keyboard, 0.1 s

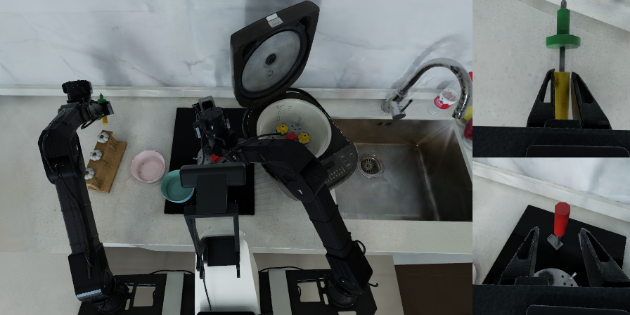R -101 736 461, -29 47 83, 94 0 33, 49. L -508 846 549, -14 81 57, 96 -4 28, 17. Camera 1116, -1 92 39, 100 1 0

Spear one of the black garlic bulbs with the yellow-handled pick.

R> d1 r4 s8 i1 q2 l1 x4 L> d11 r1 s2 l2 x17
